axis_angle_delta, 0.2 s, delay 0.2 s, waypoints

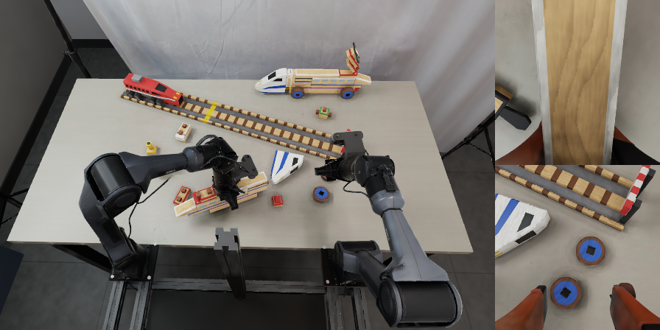R 228 -276 171, 50 5 -87, 11 -99 0, 51. L 190 39 70, -1 1 -100, -92 -38 1, 31. Camera -192 -49 903, 50 3 -86, 3 -100 -2

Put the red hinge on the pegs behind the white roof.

right position: 0.0 0.0 -0.1; rotation: 0.76 0.63 -0.18 0.3; gripper: 5.1
left position: -1.1 -0.5 0.8; rotation: -0.17 -0.17 0.97 5.6; gripper: 1.7
